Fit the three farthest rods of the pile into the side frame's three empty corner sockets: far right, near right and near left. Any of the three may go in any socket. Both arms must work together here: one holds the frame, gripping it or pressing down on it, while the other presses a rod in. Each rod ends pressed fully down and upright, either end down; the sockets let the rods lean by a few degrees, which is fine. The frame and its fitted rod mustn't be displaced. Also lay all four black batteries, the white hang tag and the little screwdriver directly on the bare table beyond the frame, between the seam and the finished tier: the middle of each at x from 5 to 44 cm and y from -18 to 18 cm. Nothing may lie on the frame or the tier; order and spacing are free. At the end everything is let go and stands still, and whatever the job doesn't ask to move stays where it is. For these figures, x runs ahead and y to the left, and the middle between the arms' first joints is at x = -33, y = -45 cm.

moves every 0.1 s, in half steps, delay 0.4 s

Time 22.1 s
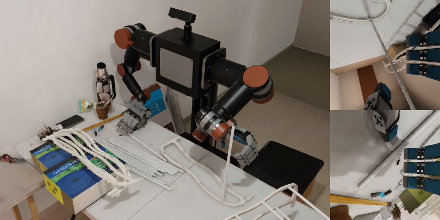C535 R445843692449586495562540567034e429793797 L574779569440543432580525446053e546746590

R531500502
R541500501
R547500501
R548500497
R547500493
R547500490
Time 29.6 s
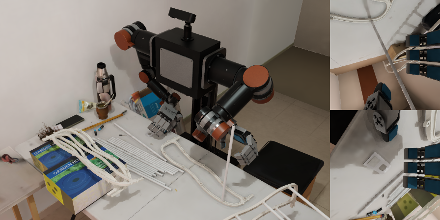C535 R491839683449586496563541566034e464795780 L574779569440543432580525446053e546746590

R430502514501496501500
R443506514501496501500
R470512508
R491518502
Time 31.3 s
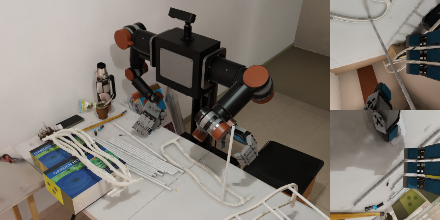C535 R469843687449586493559540570033e444796789 L574779569440543432580525446053e546746590

R534500496499502499500
R534500496
R536500498500502500500
R533500498
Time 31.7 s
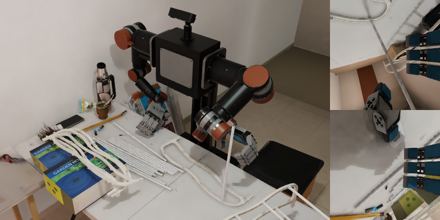C535 R477843687449586493560541569033e451796786 L574779569440543432580525446053e546746590

R530498497
R514498498
hold
hold
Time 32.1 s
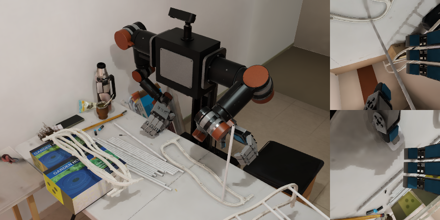C535 R483843686449586494560541568033e456796784 L574779569440543432580525446053e546746590

hold
R500494500
R497484500
R483490496
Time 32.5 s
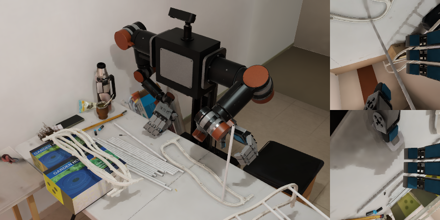C535 R485842686449586494560541569033e458796783 L574779569440543432580525446053e546746590

R472500496501496499500
R472502496
R475504496499498501500
R486506496
R496508498
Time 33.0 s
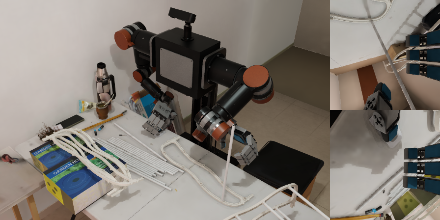C535 R482841685450586493560540570034e454796784 L574779569440543432580525446053e546746590

R500508500
R500506500
R510502502
R519500507
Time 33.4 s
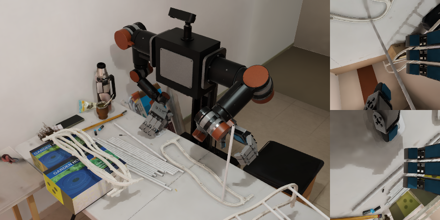C535 R479842685450586493559540570034e451797785 L574779569440543432580525446053e546746590

R528500507501502499500
R532500509
R533500510500502500500
R532500509
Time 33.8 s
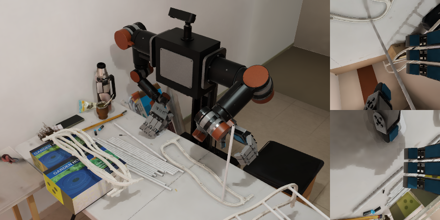C535 R481842685449586492559541570033e453797784 L574779569440543432580525446053e546746590

R534500508500504500500
R534500508
R535498509
R533498510500502500500
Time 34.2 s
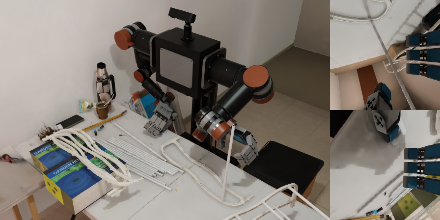C535 R489842687449586494561541568033e461795783 L574779569440543432580525446053e546746590

R532500509500504500500
R534500508
R529500506501502499500
R524500506
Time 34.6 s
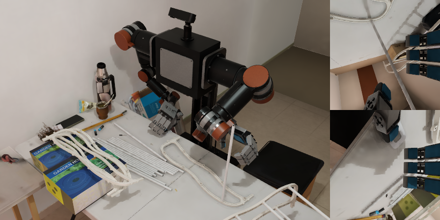C535 R495842689449586495562541567033e467794782 L574779569440543432580525446053e546746590

R512500505
hold
hold
hold
